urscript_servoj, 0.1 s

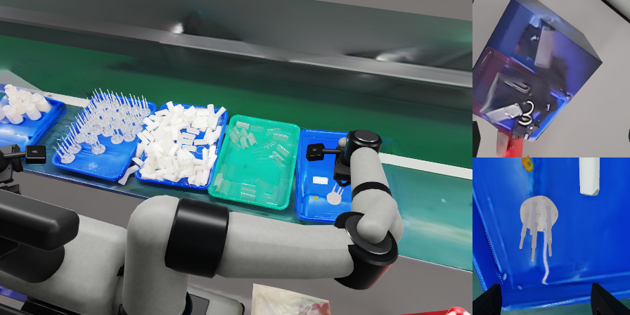R joints -52 66 -56 -81 -13 2 -67, 457 -435 143, 3 -8 -100, 100 3 3, 54. L joints -91 110 -108 -131 14 41 -48, 176 371 187, 0 -1 -100, -82 -57 0, 89. Camera -69 -275 932, 53 15 -83, 27 -96 0
servoj([-0.9102, 1.1542, -0.9780, -1.4159, -0.2280, 0.0390, -1.1673]) # right
rq_move(102) # right
servoj([-1.5801, 1.9135, -1.8930, -2.2783, 0.2384, 0.7139, -0.8431]) # left
rq_move(3) # left

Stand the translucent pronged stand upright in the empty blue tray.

halt
